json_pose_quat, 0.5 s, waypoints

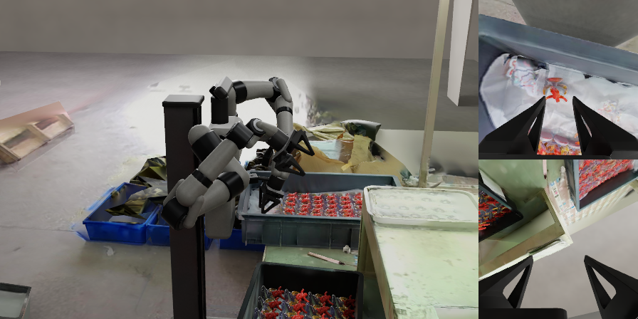R 324 -253 370, 78 1 -62, 30 87 39, 89. L 182 8 93, -40 -8 -91, -24 97 2, 45. Base. Camera 286 -1860 963, -10 93 -34, 99 10 0
{"right": {"position": [0.324, -0.253, 0.370], "rotation": [0.420, 0.224, 0.872, 0.114], "gripper": 0.089}, "left": {"position": [0.182, 0.008, 0.093], "rotation": [0.210, 0.122, -0.970, 0.015], "gripper": 0.045}, "base": [0.000, 0.000, 0.000]}

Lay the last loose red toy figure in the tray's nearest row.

{"left": {"position": [0.166, -0.002, 0.092], "rotation": [0.226, 0.127, -0.965, 0.028], "gripper": 0.046}}
